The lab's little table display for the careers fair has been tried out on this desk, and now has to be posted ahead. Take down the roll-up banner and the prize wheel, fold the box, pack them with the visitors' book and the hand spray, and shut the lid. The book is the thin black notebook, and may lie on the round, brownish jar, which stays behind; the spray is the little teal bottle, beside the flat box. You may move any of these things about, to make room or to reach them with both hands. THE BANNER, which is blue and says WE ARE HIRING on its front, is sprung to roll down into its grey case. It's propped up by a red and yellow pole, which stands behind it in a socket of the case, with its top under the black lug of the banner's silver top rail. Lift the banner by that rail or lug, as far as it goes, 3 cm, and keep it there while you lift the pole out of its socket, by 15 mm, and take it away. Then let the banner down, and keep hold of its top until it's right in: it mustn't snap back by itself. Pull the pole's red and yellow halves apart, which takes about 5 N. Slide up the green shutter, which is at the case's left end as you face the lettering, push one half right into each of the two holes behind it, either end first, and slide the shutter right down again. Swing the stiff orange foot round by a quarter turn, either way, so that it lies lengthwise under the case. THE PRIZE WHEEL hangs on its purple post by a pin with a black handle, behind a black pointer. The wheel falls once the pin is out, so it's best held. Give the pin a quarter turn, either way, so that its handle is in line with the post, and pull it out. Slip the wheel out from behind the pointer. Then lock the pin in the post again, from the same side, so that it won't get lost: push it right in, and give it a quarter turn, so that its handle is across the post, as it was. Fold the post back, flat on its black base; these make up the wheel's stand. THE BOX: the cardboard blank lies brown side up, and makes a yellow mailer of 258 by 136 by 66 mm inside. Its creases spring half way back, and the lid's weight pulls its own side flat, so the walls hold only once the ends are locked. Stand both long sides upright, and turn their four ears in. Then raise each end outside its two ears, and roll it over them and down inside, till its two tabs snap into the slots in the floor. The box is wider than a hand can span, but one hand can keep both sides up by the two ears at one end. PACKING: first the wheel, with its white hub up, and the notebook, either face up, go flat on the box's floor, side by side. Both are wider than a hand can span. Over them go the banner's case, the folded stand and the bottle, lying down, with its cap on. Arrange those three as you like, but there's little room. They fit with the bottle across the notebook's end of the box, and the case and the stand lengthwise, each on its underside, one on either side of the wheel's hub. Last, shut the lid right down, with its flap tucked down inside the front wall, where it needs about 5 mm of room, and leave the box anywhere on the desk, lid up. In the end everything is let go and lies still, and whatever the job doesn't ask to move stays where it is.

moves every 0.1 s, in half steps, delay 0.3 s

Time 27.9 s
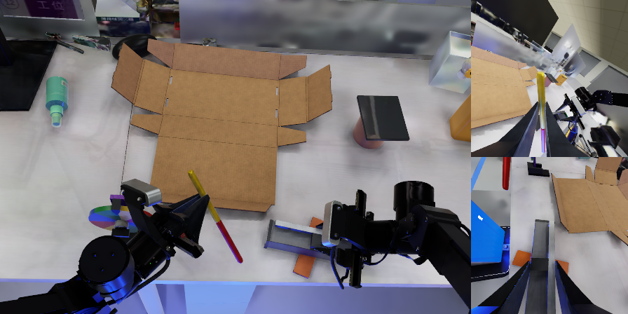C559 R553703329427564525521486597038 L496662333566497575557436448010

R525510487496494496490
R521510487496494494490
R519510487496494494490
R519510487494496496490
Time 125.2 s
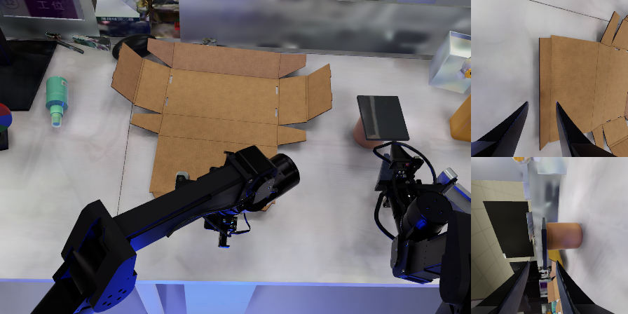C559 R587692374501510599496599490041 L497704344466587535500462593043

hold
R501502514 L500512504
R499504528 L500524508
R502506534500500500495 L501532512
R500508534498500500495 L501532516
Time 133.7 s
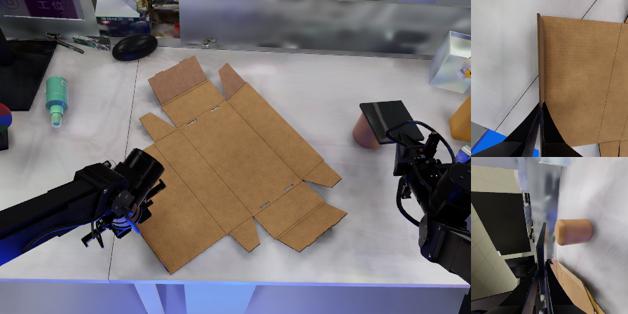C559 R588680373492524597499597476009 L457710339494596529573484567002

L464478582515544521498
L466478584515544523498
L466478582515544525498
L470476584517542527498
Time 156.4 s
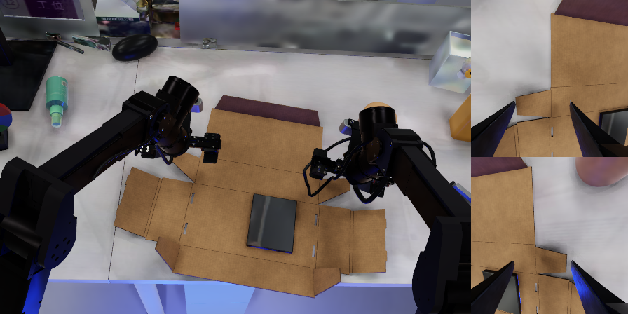C559 R566708359489594531596518480087 L486708378526592529597476490087

R496498502500500500480 L502498500500498502480
R494490502500500496480 L502488500500498504480
R490482503500500496490 L510478497500500504490
R484474503500500492482 L518476495500502506483
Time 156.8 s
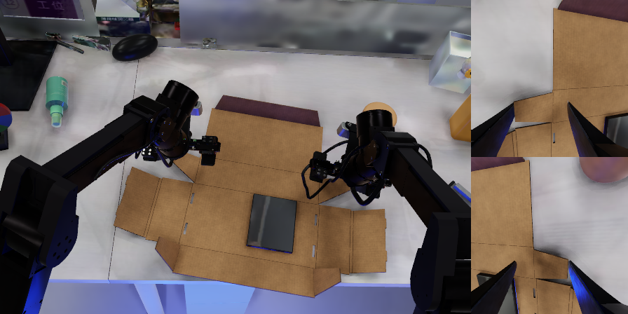C559 R565711359489594531596518480075 L486711379525592530597476491074

R482472503500500492486 L520478491499502510487
R480476503497500490478 L519484489499502512478
R480482501497500488484 L517490487497502512484
R484488501497502486477 L515496489499500514477
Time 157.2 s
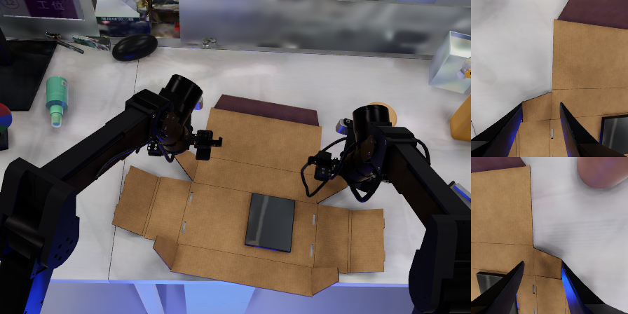C559 R565709360493595530597514481056 L485707380521592532598480492055

R488494501495502486484 L514498491499500514484
R490508505495504486482 L514510495499500514482
R492522506495504486489 L514520497499500514489
R496520504497504490485 L508520498499500510485
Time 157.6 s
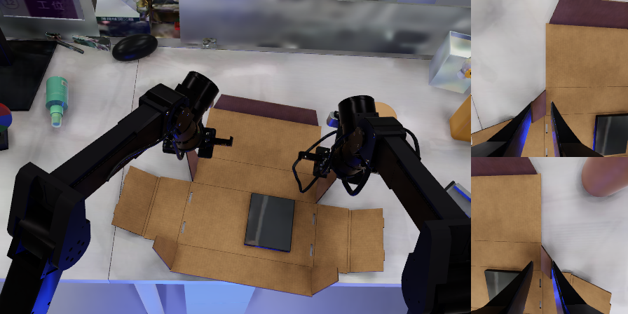C559 R562704360499595530598507482028 L489703379515593533599487491028

R500512502500502492490 L504512496498500508491
R502504502 L504504496
R502504502 L502506494
R502496498516500495500 L499498488514500497500
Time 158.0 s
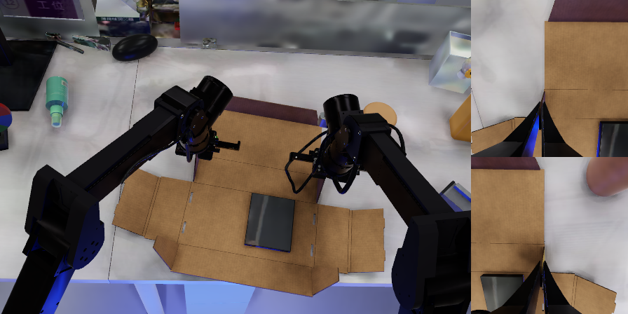C559 R560705361505596528598500481003 L491705379507594534599496491002

R500490492534500492499 L499490484530500494498
R499488488544502490499 L501486482540500496498
R501486490546502490499 L503486484544500494498
R501488490546502490499 L501488484544500494498
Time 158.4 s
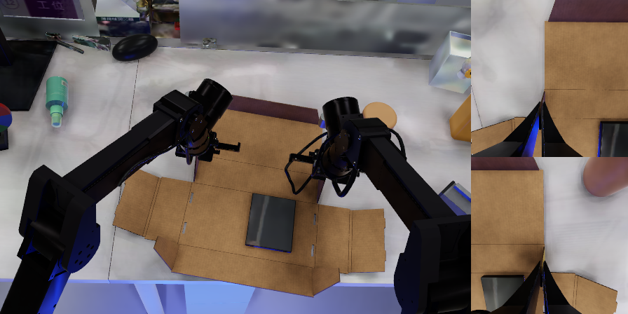C559 R559705360507594534598500481003 L491704378508592539599495491002

R501488488546502492499 L501488482544500494498
R501490488546502492499 L501490482544500494498
R501490488546502492499 L501492482546500494498
R501492488542502492499 L501494482542500494498
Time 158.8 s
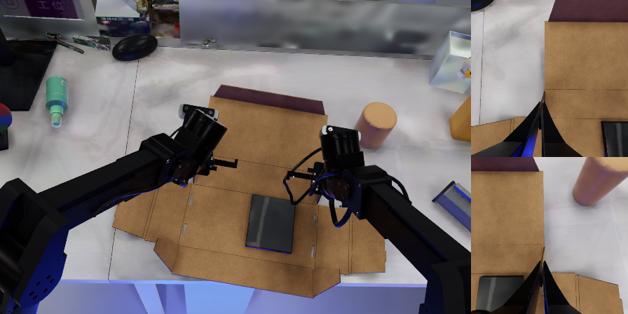C559 R559703357511580559598501481003 L490700374511577563599494490002

R501494490536502494499 L501496484536502494498
R501496490530502494499 L501498486530502494498
R501498490528502495499 L503500488526502497498
R501498490526502495499 L501500486524502497498
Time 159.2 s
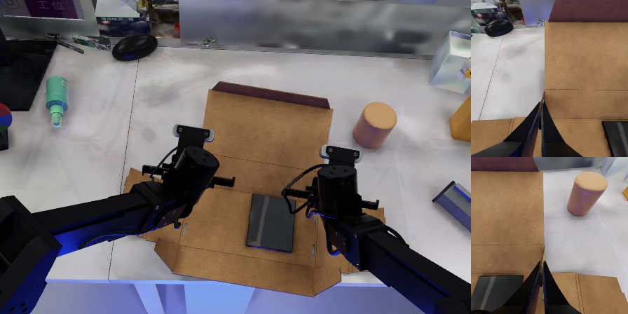C559 R558702354514563576598501481002 L490697370513559580599493489002

R501498490526502495499 L501502486524502497498
R502498492522502497499 L501502488522502499498
R502498496514502497499 L504502494512500499498
R502500500506502498499 L504502498
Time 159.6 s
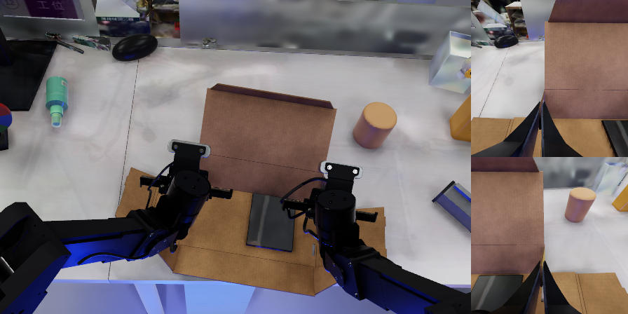C559 R558701352515546587598502481002 L489696367515541590599492487002

L504504500
L504504500
L504504500
L504504500
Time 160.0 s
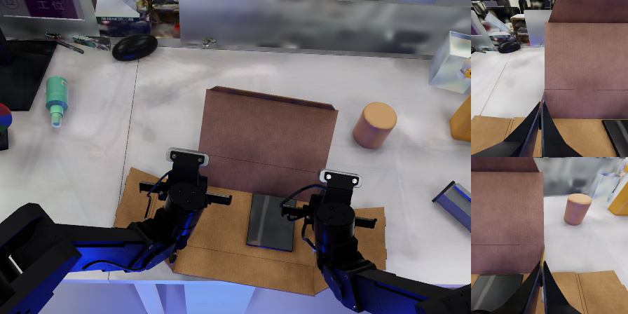C559 R558701351516540590598503481002 L489695366515535592599492486002

L502504500
L502504498
L502504498
L502504498
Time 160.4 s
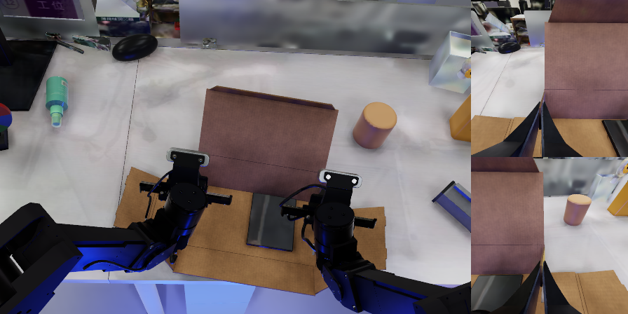C559 R558701351516539590598502481002 L489695366515535593599493487002

L502504498
L502504498
hold
R494500506 L494502506
R489500515 L487502513
R481500519 L479502519
R475500519 L477502519
R475500517 L477502517
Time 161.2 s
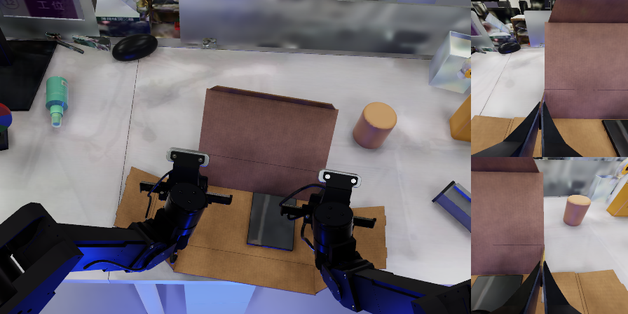C559 R558701352518539591598501480002 L489695366516534593599492486002

R477500513 L479502515
R479500511498496506499 L483502513
R479500511498496506499 L483502511
R477500511500496504499 L481502513
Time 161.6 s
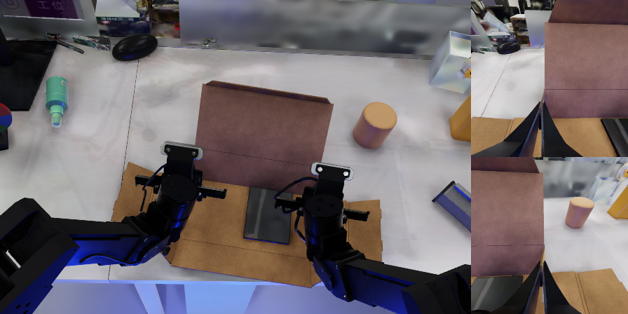C559 R556701355519538590598500479002 L487696369517534592598491485002

R477500511500496504499 L481502513
R480500509500496506499 L485502511
R484500505498496506499 L488502507
R486500503498496506499 L490502503
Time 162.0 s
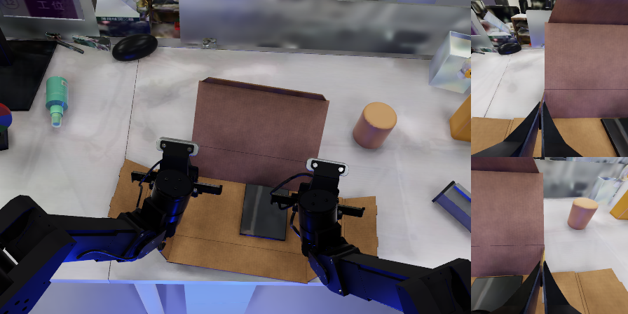C559 R554701357519539590598500479002 L485696371517535592598490485002

R488500503498496504499 L490504503
R488500503500496506499 L490502503
R488500503500496506499 L492502502
R490500501 L492502500
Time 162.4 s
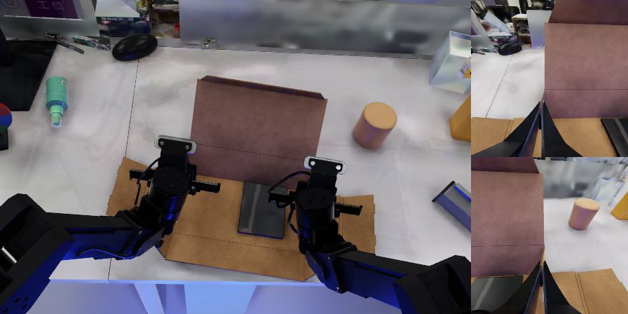C559 R553701358520539590598500479002 L484696372518535592598490485002

R492500500 L492502500
R492500500 L494502500
R494500500 L496502498
hold
